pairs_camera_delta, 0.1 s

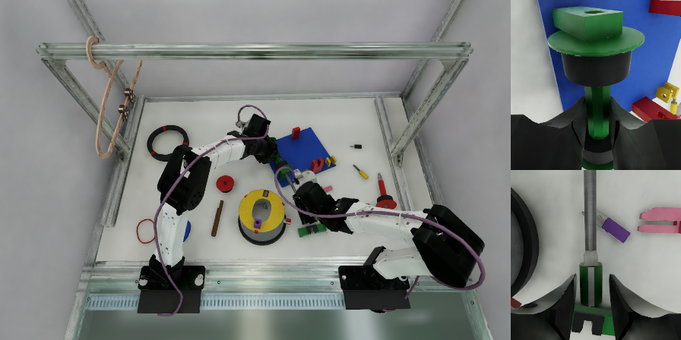R 168 134 989, -20 -11 97, 92 -36 15, 36. L 74 -53 1089, 41 0 91, 75 -57 -33, 22. Camera 969, -4 -51 -86

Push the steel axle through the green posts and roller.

R: position x=-1 y=-2 z=-7 rotation rx=-2.4 ry=-0.8 rz=-0.5 grip=-1 | L: rotation rx=+0.0 ry=-0.1 rz=+0.1 grip=-13
